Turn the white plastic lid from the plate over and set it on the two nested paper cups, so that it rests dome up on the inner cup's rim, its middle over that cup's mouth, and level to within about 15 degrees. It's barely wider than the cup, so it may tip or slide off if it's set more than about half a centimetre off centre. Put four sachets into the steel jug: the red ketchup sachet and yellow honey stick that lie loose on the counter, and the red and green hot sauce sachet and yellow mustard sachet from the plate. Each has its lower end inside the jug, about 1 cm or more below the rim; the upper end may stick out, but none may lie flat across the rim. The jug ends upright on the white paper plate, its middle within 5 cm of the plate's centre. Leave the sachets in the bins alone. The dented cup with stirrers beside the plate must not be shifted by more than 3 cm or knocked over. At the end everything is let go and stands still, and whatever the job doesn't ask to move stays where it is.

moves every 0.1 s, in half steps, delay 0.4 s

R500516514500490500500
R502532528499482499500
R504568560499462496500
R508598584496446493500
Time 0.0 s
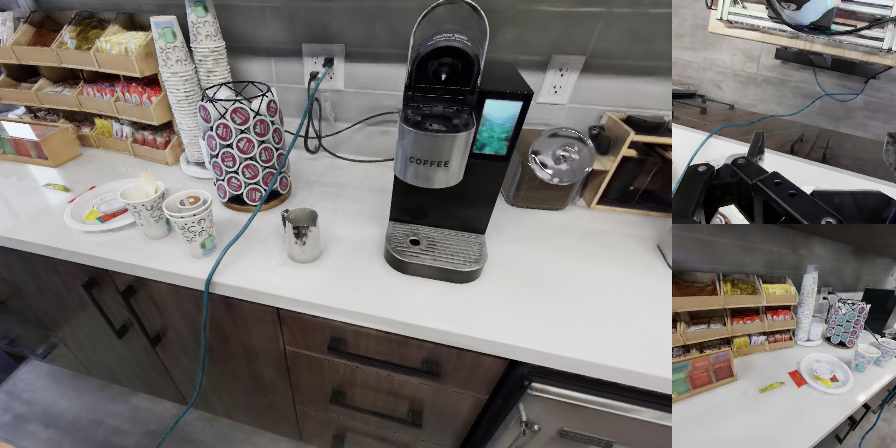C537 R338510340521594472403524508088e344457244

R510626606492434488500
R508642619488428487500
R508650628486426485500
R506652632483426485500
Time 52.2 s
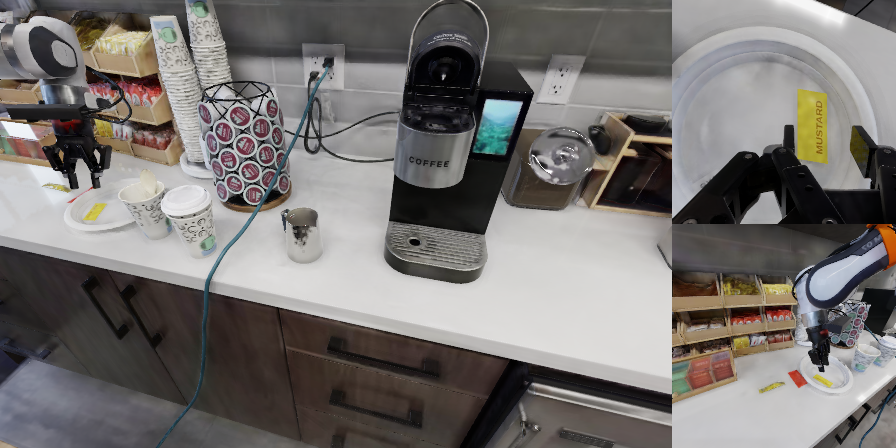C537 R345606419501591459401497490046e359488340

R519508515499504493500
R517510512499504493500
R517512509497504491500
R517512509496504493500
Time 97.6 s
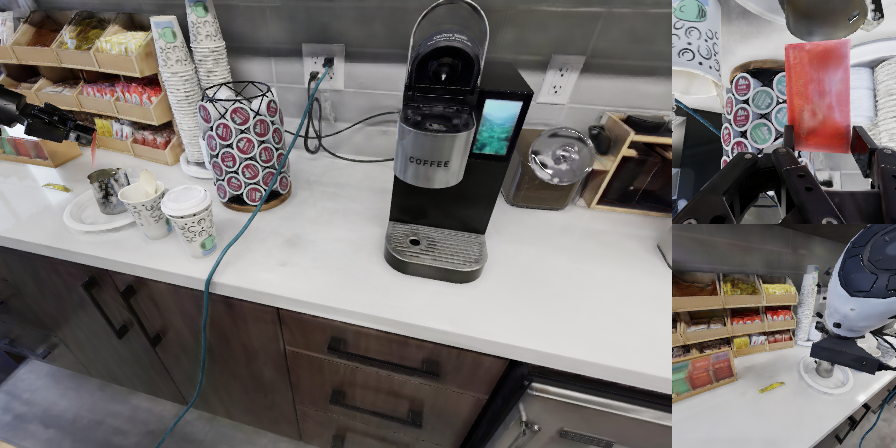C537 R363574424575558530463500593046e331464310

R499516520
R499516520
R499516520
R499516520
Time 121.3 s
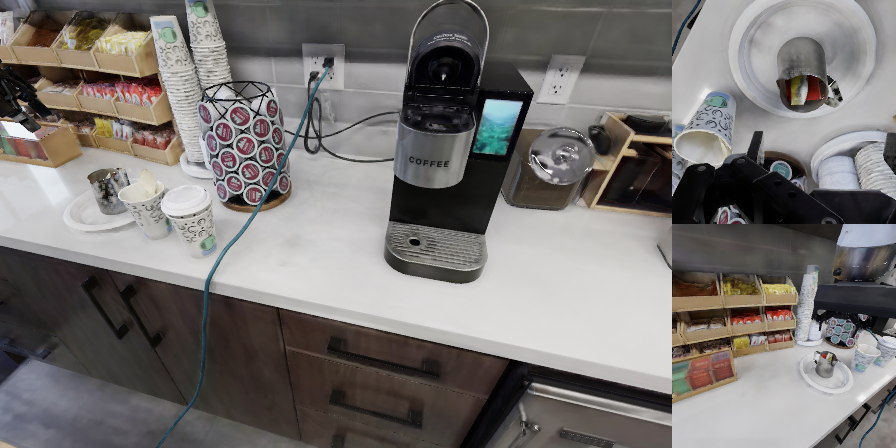C537 R345566418535593514462500593088e345457301

hold
hold
hold
hold
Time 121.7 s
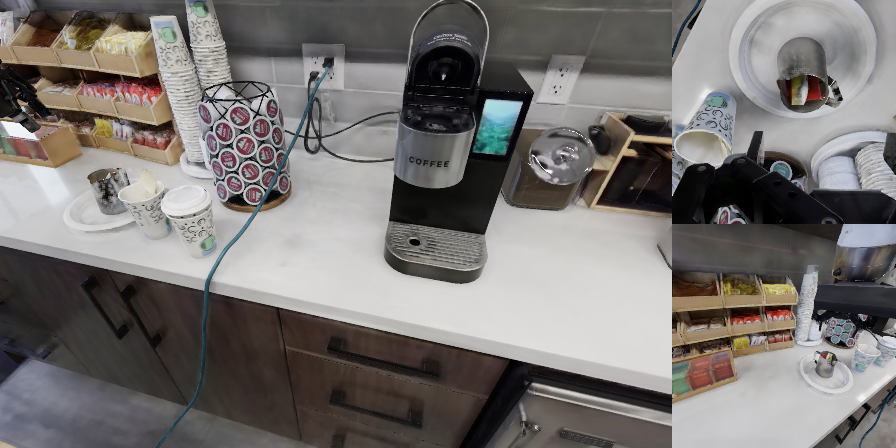C537 R345566418535593514462500593088e345457301

hold
hold
hold
hold
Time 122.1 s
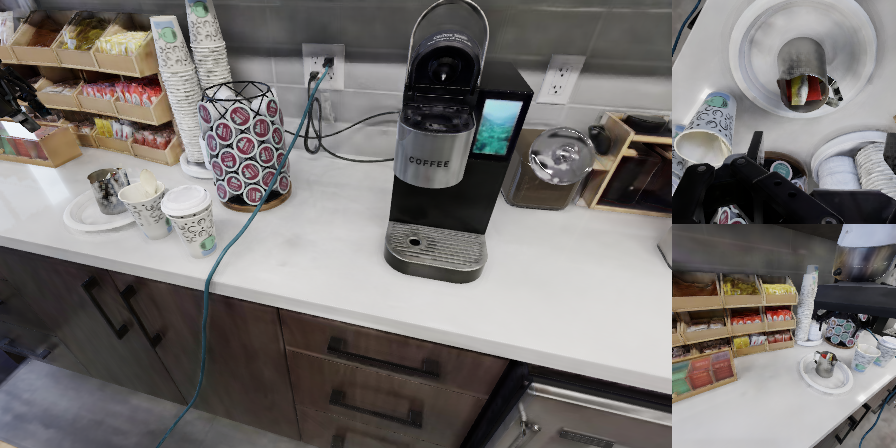C537 R345566418535593514462500593088e345457301

done
